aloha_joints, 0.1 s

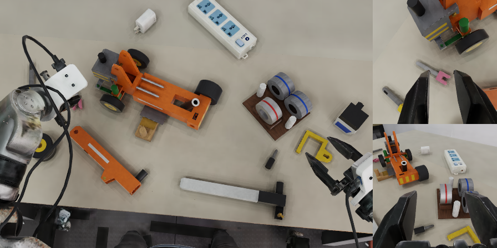R joints -1 -65 -7 2 58 6 50, 305 -215 160, 68 71 -20, 72 -69 0, 48. L joints -46 74 -28 10 -24 43 -49, 365 265 117, 57 -20 -79, -67 -67 -31, 24. Camera 60 -6 935, 32 5 -95, 15 -99 0
[-0.810, 1.293, -0.496, 0.171, -0.421, 0.747, -0.860, 0.29, -0.012, -1.142, -0.129, 0.030, 1.018, 0.113, 0.876, 0.59]

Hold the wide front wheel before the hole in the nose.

[-0.841, 1.392, -0.647, 0.097, -0.256, 0.640, -1.003, 0.31, -0.012, -1.142, -0.129, 0.030, 1.018, 0.113, 0.876, 0.59]
